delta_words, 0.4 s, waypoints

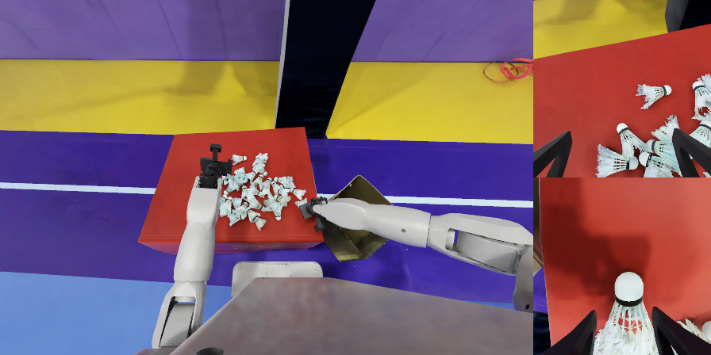R 203 894 259, -7 97 21, -94 1 -33, 47. L -227 721 448, -7 60 80, 99 16 -3, 89. Base. Camera 937, 0 90 45, 100 0 0

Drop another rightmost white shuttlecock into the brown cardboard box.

R left 4 down 26 near 5 tipaway 0 close 6 L right 0 B500500500
